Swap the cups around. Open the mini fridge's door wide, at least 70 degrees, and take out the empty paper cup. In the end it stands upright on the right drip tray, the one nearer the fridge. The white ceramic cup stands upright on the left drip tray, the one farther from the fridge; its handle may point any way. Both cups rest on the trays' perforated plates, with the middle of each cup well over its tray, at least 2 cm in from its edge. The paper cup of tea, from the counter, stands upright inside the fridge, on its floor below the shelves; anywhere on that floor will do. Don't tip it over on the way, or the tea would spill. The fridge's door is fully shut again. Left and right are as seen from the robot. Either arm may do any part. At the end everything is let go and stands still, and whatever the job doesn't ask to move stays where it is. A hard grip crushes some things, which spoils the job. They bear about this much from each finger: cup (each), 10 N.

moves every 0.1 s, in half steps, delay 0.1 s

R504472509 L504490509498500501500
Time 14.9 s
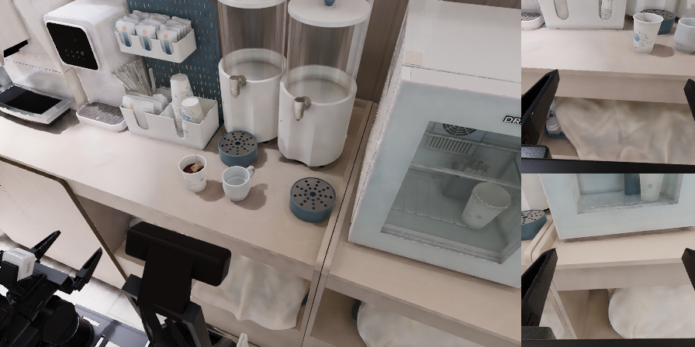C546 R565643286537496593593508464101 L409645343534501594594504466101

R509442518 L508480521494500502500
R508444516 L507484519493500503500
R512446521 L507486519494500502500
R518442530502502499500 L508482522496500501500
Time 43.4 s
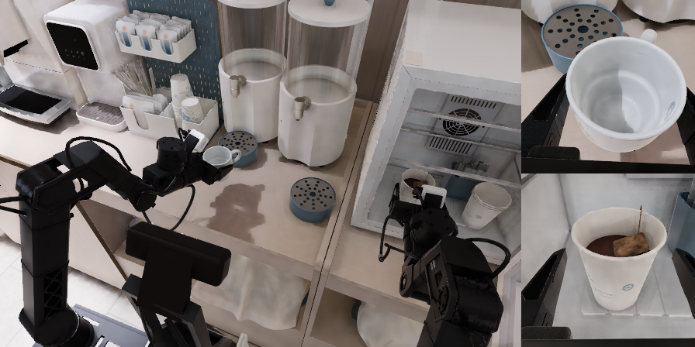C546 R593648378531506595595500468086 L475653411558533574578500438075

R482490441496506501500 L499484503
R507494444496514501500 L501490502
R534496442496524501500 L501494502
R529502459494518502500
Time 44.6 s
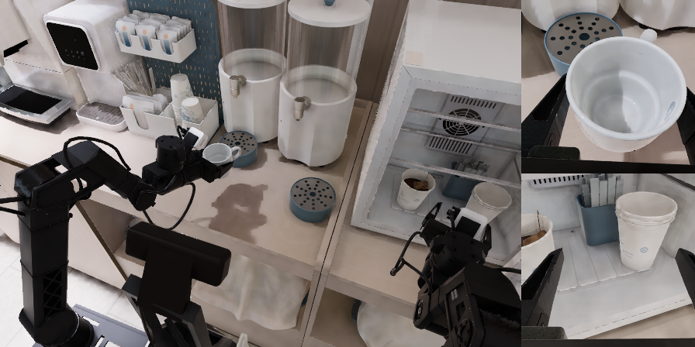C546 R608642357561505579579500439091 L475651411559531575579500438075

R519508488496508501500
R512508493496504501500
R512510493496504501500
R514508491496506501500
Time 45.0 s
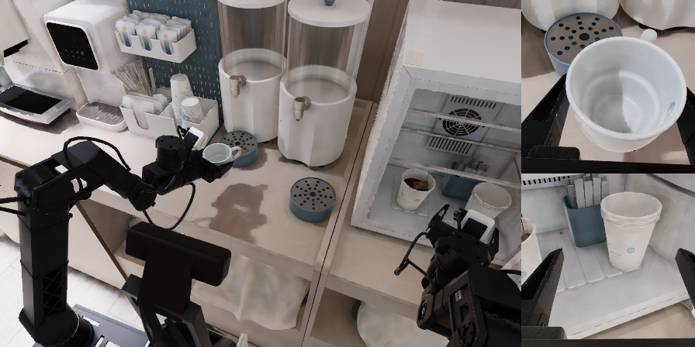C546 R611642356564506577577500436091 L475651411559531575579500438075

R515508490496508501500
R514508491496508501500
R509508495
R505510496
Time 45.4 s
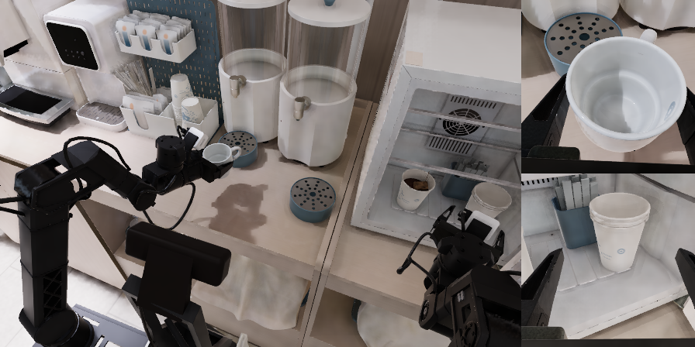C546 R613642354566506575575500434091 L475651411559531575579500438075

R503508497
R503510497
R501510497
R501510497
R501508497
R502506499
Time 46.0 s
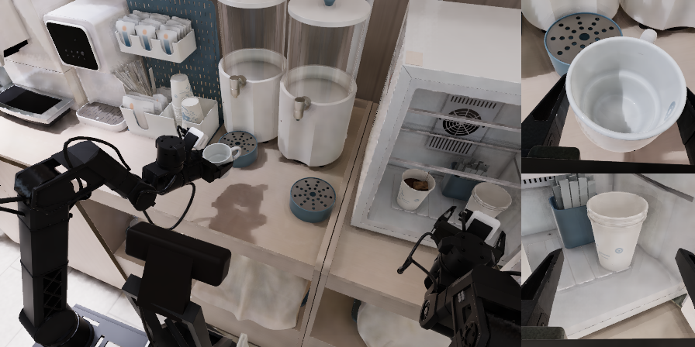C546 R614642354567507574574500433091 L475651411559531575579500438075

R502504499
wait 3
R508506510 L503500514500502500500
R515510518 L509500529500504500500
R527518531 L513500553500506500500
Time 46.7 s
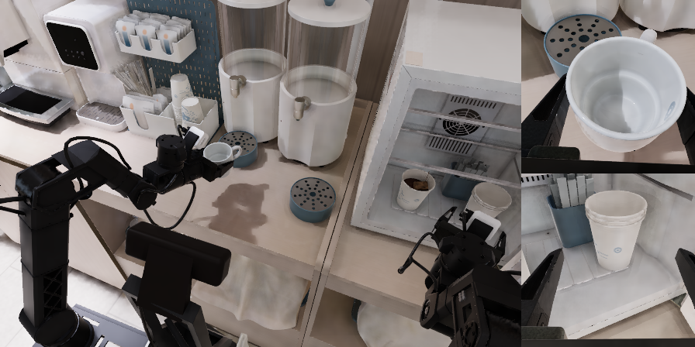C546 R615643355567507574574500432091 L476651413560531574578500437075

R533520537 L517502568500508500500
R533522537 L517500573500506500500
R530518534500500500495 L517500575501506502500
R528516534500498500495 L521498573501508502500
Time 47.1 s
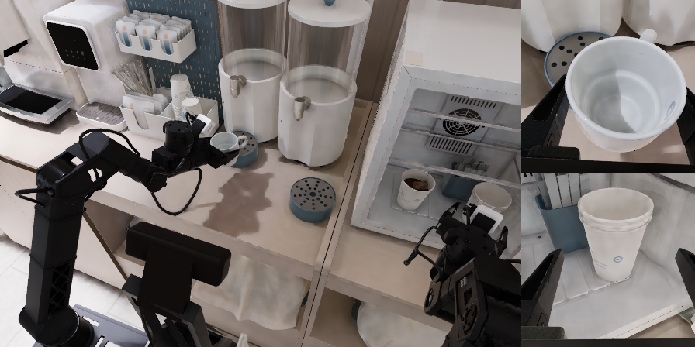C546 R621647361568507573573500432090 L480651426563532571574500433075

R528514534502498499494 L521496578500508500500
R519510523 L512496553
R520510525500500500494 L512500553502504499500
R527508532500498500495 L520506559502508499500
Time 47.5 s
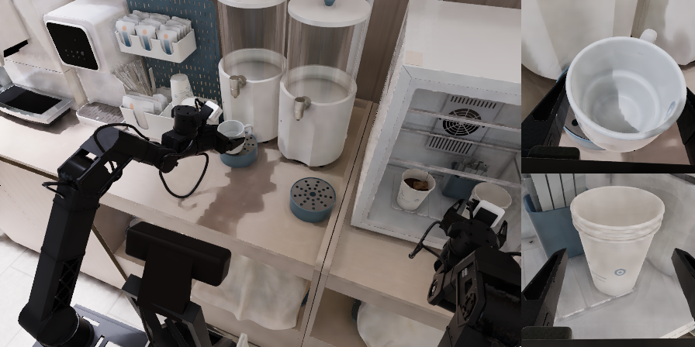C546 R625650366568507573574500432084 L483651436566532568572500431075

R533508537502498499494 L515514550
R532510535500500500494 L505522530
R521506528500500500494 L504516509
R514502520502500499494 L503508503
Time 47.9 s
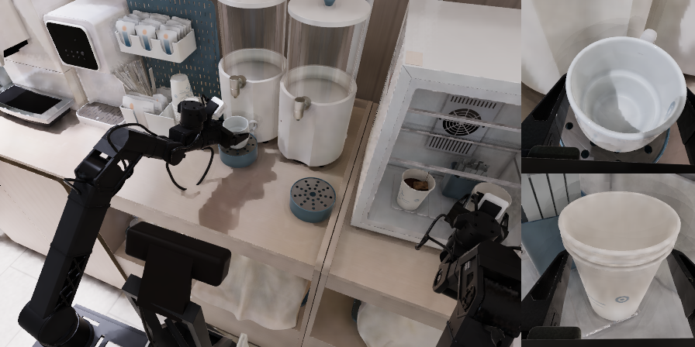C546 R631651372568507573574500432075 L486654444567532567570500429075

R506500511502498499494
R504502505500498500494
R501500502500500500494 L499502498500502500527
R499500503500500500494 L497502497500502500527
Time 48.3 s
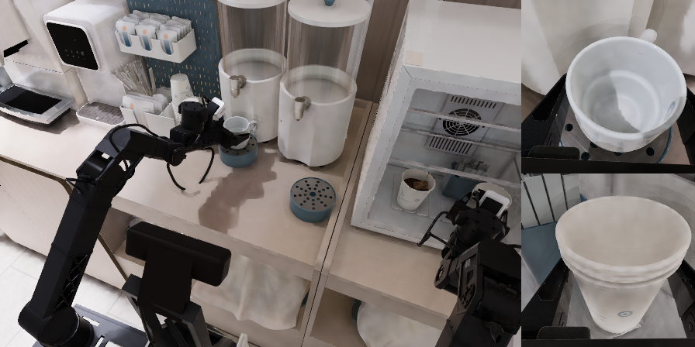C546 R632651373567507574574500432068 L486654444568530567570500429079

R499500503500498500495 L487504488499500503517
L480506482
L461504465
L448500453
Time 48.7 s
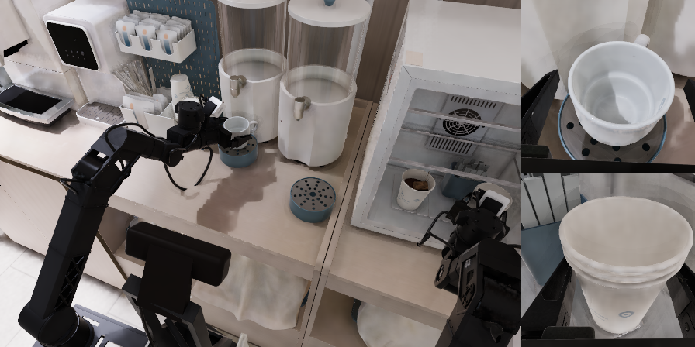C546 R632651373567507574574500433065 L484651441569529567570501428100

R498500501500500500507 L459502464
R498498501 L459496464
R500496500 L455490455
R500494500 L445488450494498502500
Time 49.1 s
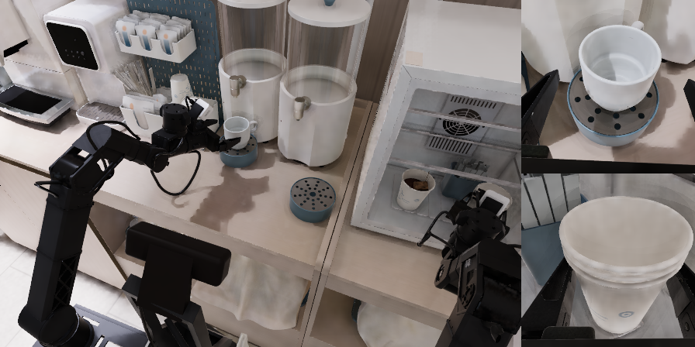C546 R632651374567507574574500433065 L477649435568529567570501428100

R500490500 L448472453496494501500
R500486500 L451470454496490501500
R500482500 L451468454494488502500
R498482501 L465484468494492502500
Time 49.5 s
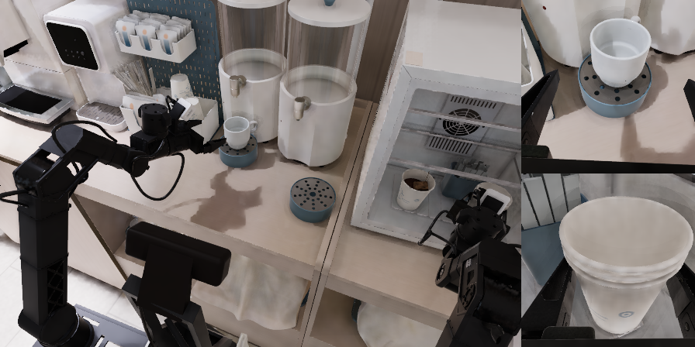C546 R632651374567508574574500433065 L468641426566528570572501431100

R498484501 L466480472496488501500
R500488500 L460476468494482502500
R500486500 L455464459494482502500
R499488498 L472470470498488501500
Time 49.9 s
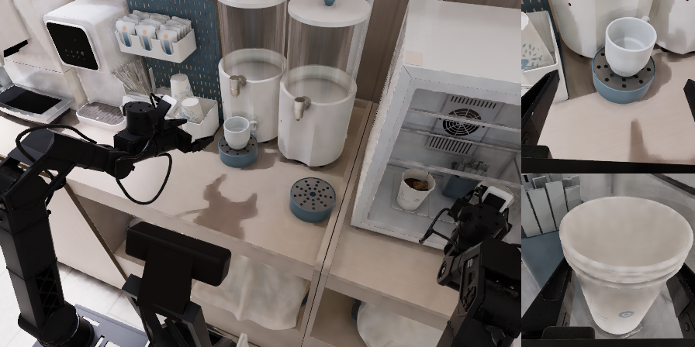C546 R632649374567508574574500433065 L461634421558530576579501439100

R499490498 L475480473496490501500
R498494501 L475490473493488503500
R498494501 L477486472494488502500
R500496500 L483480477498492501500
